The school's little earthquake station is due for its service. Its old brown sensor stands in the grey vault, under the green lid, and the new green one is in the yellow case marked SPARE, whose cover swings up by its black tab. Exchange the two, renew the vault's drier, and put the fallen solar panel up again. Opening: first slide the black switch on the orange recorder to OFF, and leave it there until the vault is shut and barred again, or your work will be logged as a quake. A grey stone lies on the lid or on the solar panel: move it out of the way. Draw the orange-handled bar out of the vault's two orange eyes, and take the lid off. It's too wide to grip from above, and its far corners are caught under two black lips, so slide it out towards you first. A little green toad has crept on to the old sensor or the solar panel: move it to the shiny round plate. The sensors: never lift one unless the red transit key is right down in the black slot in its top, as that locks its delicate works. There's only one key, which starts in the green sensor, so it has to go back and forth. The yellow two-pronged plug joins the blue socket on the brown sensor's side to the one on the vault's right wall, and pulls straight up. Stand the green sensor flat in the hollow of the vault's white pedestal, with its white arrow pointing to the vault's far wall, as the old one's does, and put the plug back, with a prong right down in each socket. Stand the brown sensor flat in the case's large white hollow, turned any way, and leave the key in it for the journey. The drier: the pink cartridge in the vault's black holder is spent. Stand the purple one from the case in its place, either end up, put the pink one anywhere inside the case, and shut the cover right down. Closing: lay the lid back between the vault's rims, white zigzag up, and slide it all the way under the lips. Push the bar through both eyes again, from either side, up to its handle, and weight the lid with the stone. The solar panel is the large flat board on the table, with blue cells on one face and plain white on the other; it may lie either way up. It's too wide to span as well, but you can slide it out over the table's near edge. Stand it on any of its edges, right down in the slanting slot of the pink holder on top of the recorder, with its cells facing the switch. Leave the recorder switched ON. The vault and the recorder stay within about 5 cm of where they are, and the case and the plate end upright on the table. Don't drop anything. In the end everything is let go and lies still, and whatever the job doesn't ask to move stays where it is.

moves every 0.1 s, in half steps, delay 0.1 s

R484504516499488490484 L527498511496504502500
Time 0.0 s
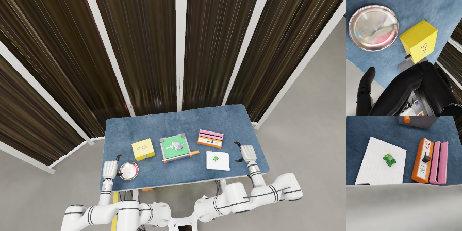C557 R594785363437572530497459591105e621712291 L405782342551572547495448585103e383714265

R466508533500476478484 L556498524490510503500
R475504526502482484495 L540496520494508499500
R480506520499486488486 L536498520494506501493
R478510522500484484485 L552504525490508503493
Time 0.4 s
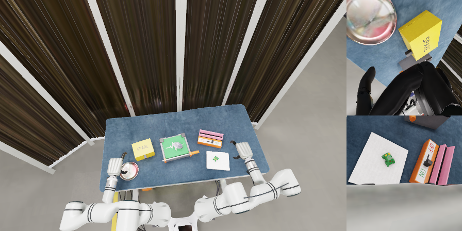C557 R589787367443579522481461590082e620711295 L414782345552576540500453588102e383713269

R471508527500480482495 L569500531490512501500
R473512527500480480487 L565502531490510503500
R475512528500480480486 L565502529490510503500
R473512527500480482495 L565502529490512501500
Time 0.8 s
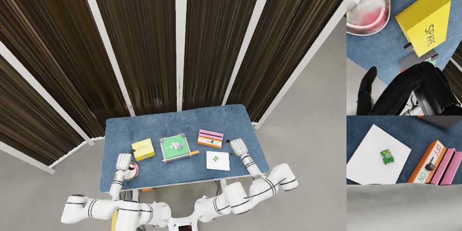C557 R582789374452587514462465586062e618709301 L430783352553580528510461592098e384711277

R484506516501488488500 L540500518492508499500
R484506516501488488486 L542502520492506499492
R478512522500484484486 L554504526492508503492
R471512527500480482500 L571502530490512501500
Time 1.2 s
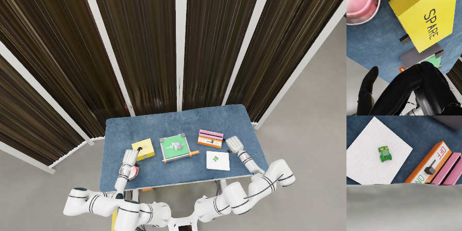C557 R579791377459591510451469582048e616709306 L438783356553582522515466593090e385710283

R482508516499488490500 L544502519492506499500
R484508516499488490500 L544502519494506499500
R478514520500484484500 L556506524490510503500
R471512527500480482500 L574502528488512501500
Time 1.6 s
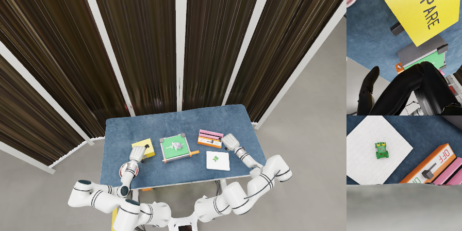C557 R575793381467594506440474576048e614708310 L448784361553584513521472594090e388710292

R480508516499488490500 L544500519494506499500
R482508516501488488500 L545502517494508499500
R478514520500484484500 L556506524490510503500
R471514527500480482500 L571502530490512503500
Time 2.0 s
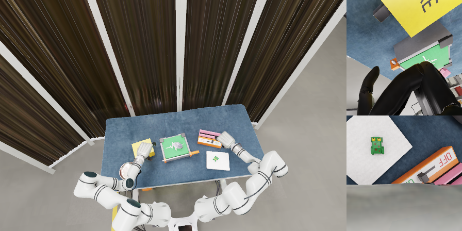C557 R571795385476597503430481569048e611707315 L459785365552585505527478594090e393709301

R482510516499488490500 L545502517494506499500
R482510516499488490500 L545502517494506499500
R478516520500484484500 L556506524490508503500
R471514527502480482500 L573502530488512503500
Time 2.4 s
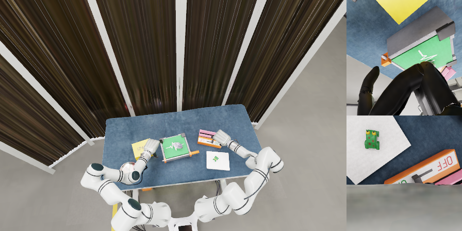C557 R567797389486599501422488562048e607706320 L469786370551586497532484593090e400706310

R482510516501488488500 L545502517492508501500
R484512516499488488500 L545502517494508501500
R478518518498484484500 L556508524490508501500
R473516523502482484500 L568504525490512501500
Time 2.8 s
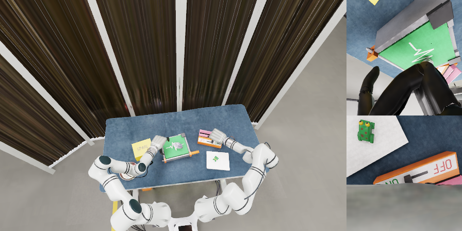C557 R563800393496600499415497553048e602706325 L479787375549586488538491592090e408703317

R482512514501488490500 L547504515494508501500
R493506505501494494500 L537504510494506501500
L535506512494506501500
L533506511496506502500
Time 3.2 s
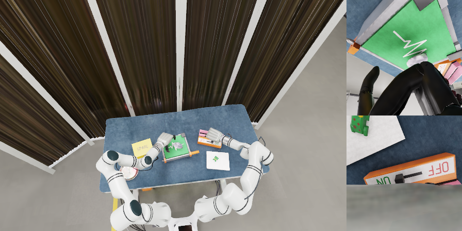C557 R560801395500600500412500548048e599707328 L489788379547586482543496590090e417701323

L527506507496504500500
L521504506496504500500
L517504506
L518502504496502500500
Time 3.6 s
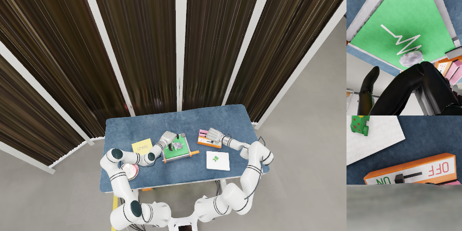C557 R560801395501600500412501548048e599707328 L492788380546586479545498589090e421700325

L518504502
L516504504496502502500
L514504503
L510502503
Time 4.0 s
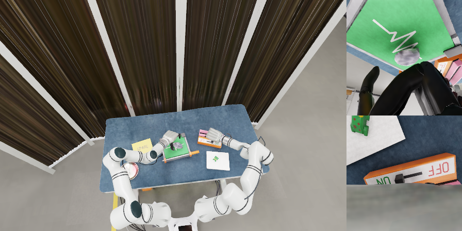C557 R560801395501600500412501548048e599707328 L495789381546586477546500589090e423700326

L504504498
L500504498
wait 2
R502518502
R502536502
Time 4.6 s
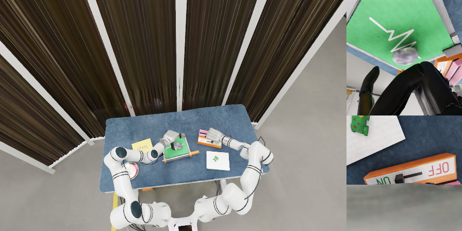C557 R560802395501600500412501548047e598708328 L495789381546586476546500589090e424700326

R490532501
R477520504
R471506511
R469500511
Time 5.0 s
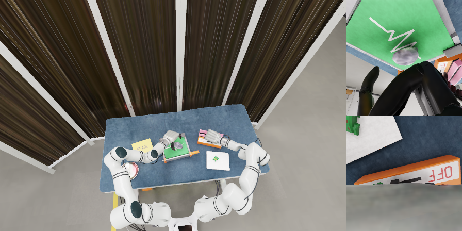C557 R558807396502600500412502548047e597712329 L495789381546586476546500589089e424700326

R477498506
R479496504
R479498504
R477498506
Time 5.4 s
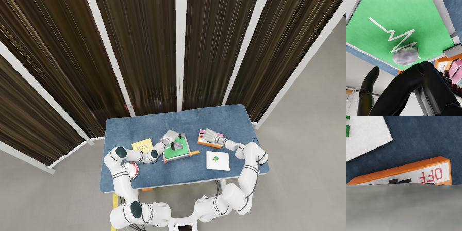C557 R554807397502600500412502548047e595712330 L495789381546586476546500589089e424700326

R479498504
R481496504
R481496504
R481496504
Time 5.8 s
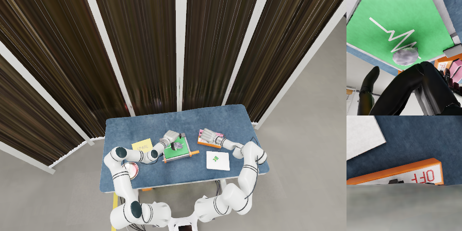C557 R551807398502600500412502548047e594713331 L495789381546586476546500589089e424700326

R486498503
R492498501
R494498501
R496498502
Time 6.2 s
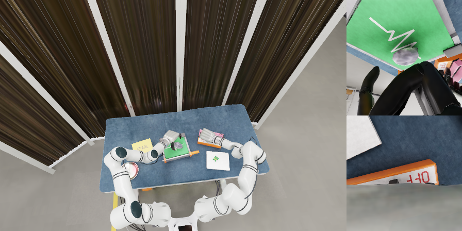C557 R550808398502600500412501548047e594713331 L495789381546586476546500589089e424700326

R496498500
R496496500
R496496500
R498498500
R498498502
hold
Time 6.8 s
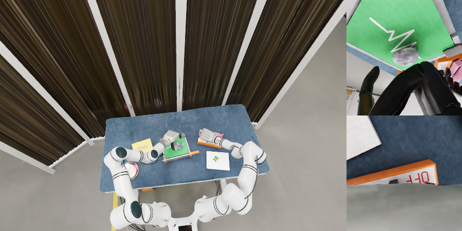C557 R550807398501600500412501548047e594713331 L495789381546586476546500589089e424700326

hold
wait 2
L502512502
L504524504
L504524502
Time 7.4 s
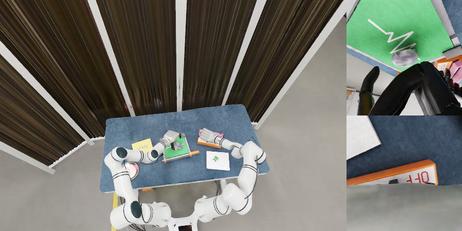C557 R550807398501600500412501548047e594713331 L496792382545586476546500589089e425702326

L502520500
L502516500
L502514500
L500514500
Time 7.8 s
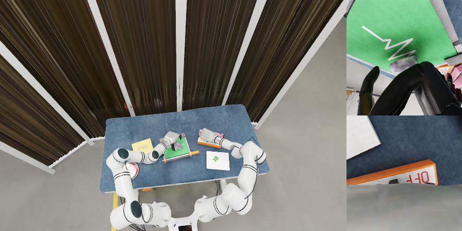C557 R550807398501600500412501548047e594713331 L496795382545586476546500589089e425705326

L500512500
L502510500
L502510500
L500506500500502500460
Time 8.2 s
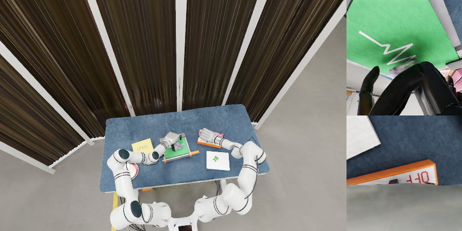C557 R550807398501600500412501548047e594713331 L496798382545586476546500589089e425708326

L500502500500502500460
L500498502500500498471
L500498502500498498485
L502498502500500500488
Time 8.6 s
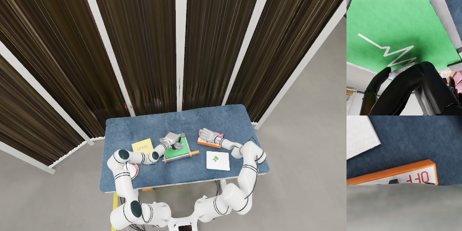C557 R550807398501600500412501548047e594713331 L496798382545586476547500588047e425708326

L502498502500500500488
L502498500500500500488
hold
hold
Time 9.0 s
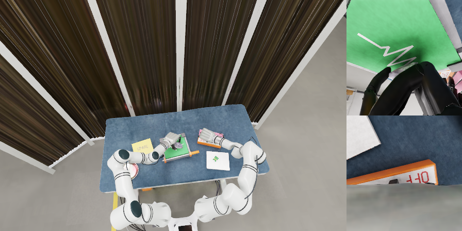C557 R550807398501600500412501548047e594712331 L496798382545586476547500588047e425707326

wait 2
R504482496500502502500 L498482502
R509464495498506502500 L498466500
R498458484498520504500 L491450487502502500490
R487464470496532504500 L485444470502506500490
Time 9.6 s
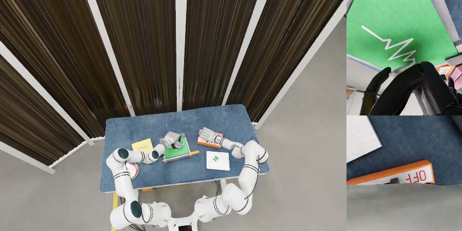C557 R549801398500600502415499553047e596708330 L496792380545586475547500588047e423703325

R477480453487532509500 L476458457
R476488455487528509500 L469472449500504500490
R480492460491524507500 L470480445500506500490
R478492462493524507495 L468490444
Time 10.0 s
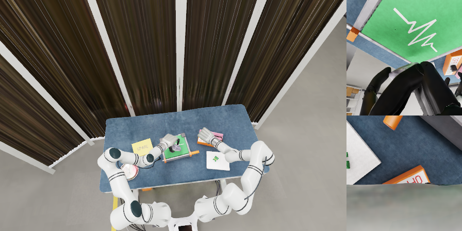C557 R544796390494600497430498572047e598704328 L491785368545585473551500586047e415696321

R480494464493524505495 L468500440502504500490
R476496461493522505500 L468504438500506502490
R474498461493522505500 L468510442500504502490
R474500459493524505500 L468518440500504500490
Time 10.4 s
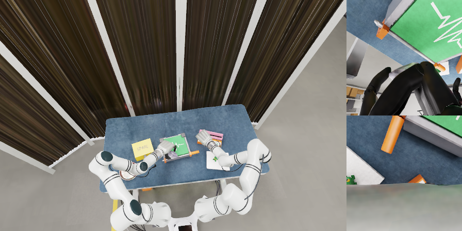C557 R540794385490599496442497582044e594705331 L485786357543586472554500584047e408696317

R472498461493522505500 L470522441500504500490
R470500463493522507500 L472528443500506500490
R472500463493522505500 L476534443
R472502461493522505500 L476538441500506500490
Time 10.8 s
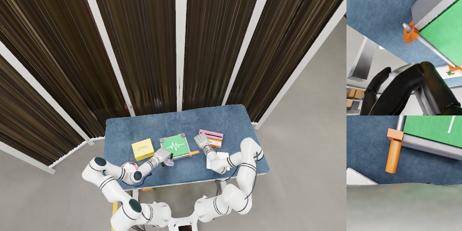C557 R535793378485599495458499591044e587710335 L479791345542586471557500582047e401702311

R471510465495522506500 L481546448500506500490
R475518467493522505500 L484556456498506500490
R475522467493522505500 L486558458498506498490
R486512482498512504500 L491554469
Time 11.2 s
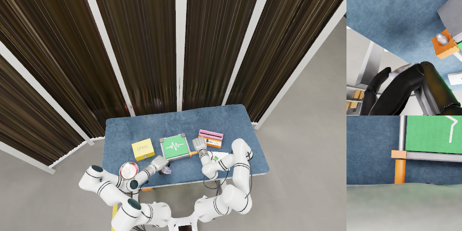C557 R531795373481598495474500597044e580718337 L475801336541586469560500580047e396711305

R493508489 L496550481500504500490
R502504498 L501542488
R500506496 L501534490500504500490
R500506496 L503528490
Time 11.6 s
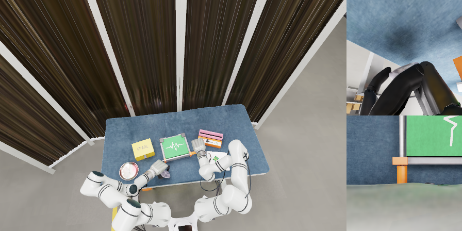C557 R529796372479598495476499597044e577721337 L474810333540586468562500578047e395719301

R502504496 L501522492
R502504498 L503514492
L502512496
L502514496
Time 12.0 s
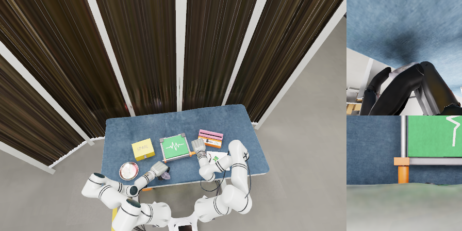C557 R529796371480598495475500597044e577721337 L474814333540586468562500578047e396722300

L502510496
L502508496
L502510496
L502512496
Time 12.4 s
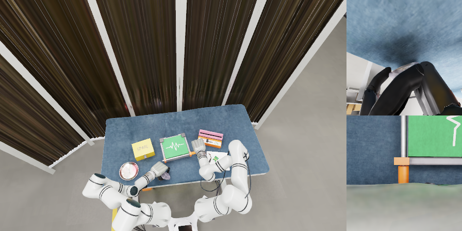C557 R530796371480598495475500597044e577721337 L474816333540586468562500578047e396723300

L504510496
L504506496498502500525
L502502496498502498525
L502500498500502500513
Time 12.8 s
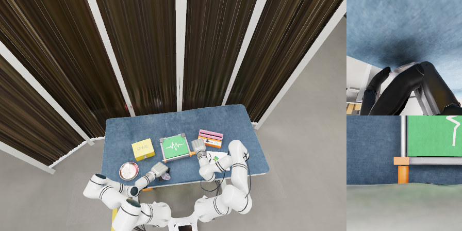C557 R530796371480598495475500597044e577721337 L474817332540585467563500578060e397724300

hold
hold
hold
hold
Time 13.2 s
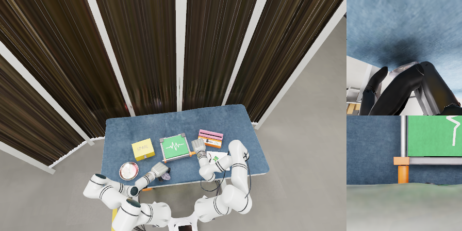C557 R530796371480598495475500597044e577721337 L474817332540586467563501578061e397724300

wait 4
R500512500
R500520502
R498524498
R496520498
R498518498
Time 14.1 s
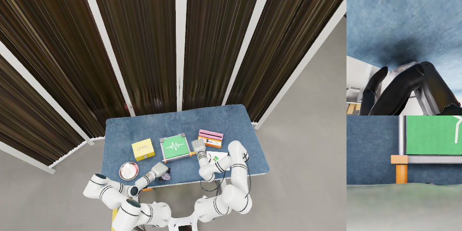C557 R530800372480598495475500597044e577723337 L474817332539586467563501578061e397724300

R498518498
R498518498
R496516496
R496512496
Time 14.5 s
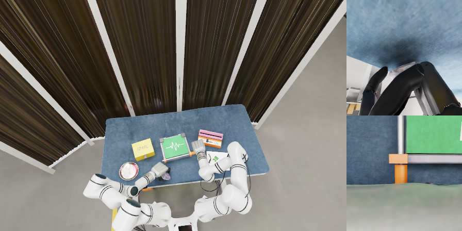C557 R530803372480598495475500597044e577725336 L474817332539586467563501577061e397724300

R496506496498500500465
R498502498498500500465
R496500500500500502494
R496498500500500502494
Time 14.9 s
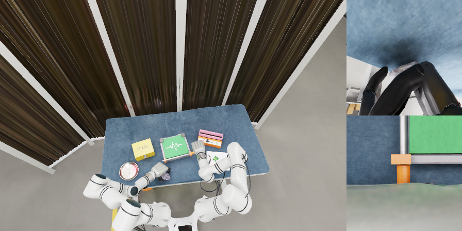C557 R530804372480598494475501597017e577725336 L474817332539586467563501577061e397724300

R498500500500500500494
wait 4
R516500504 L500480500
R533500509 L500458500
R559500516 L489458509509500507500
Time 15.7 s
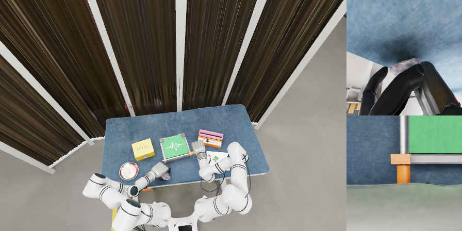C557 R532804372480598494475501597017e580724335 L475813332539586467564501577061e396721301

R571498517 L478466516517502514500
R563498515 L481478510511502511500
R561500514 L478488514513502513496
R567500517 L472494515518504518500
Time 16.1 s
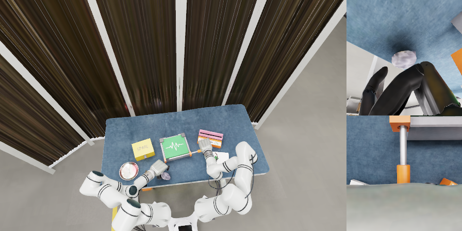C557 R543804375479598494475501597017e589718333 L471807335530592476566498575061e395717302

R573500518 L472496515516502516500
R573500518 L472498515516502516485
R575500516 L470498517518504518485
R575500516 L474498513516504516495
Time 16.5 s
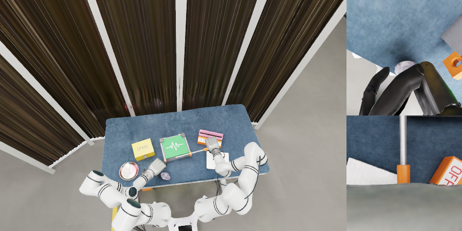C557 R557804379479598494475500597017e597713328 L465806339516598489569497572046e395717302

R573500516 L476500514518504516486
R575500518 L474502515518504518486
R573500516 L474502513516504516500
R573500516 L474502515516504516486
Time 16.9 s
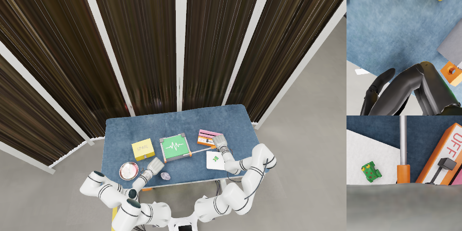C557 R571804383479598494475500597017e604707323 L460806343502600504572496569027e396719301

R575500516 L470504517518504518486
R575500516 L474504515516504516500
R574508506500506496490 L472504515518506516486
R577516498500512498490 L468504519522506520485
